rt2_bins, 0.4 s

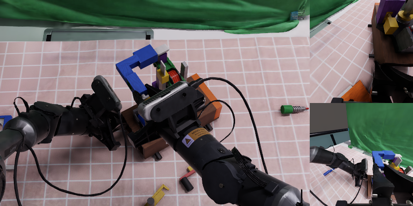R 361 44 253, 76 59 -27, 61 -79 0, 20. L 420 103 35, 39 -60 -70, -84 -54 0, 7. Camera -1 14 861, 49 1 -87, 3 -100 0

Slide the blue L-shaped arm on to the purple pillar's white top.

0 131 123 128 128 128 128 215 128 128 128 128 128 128 255
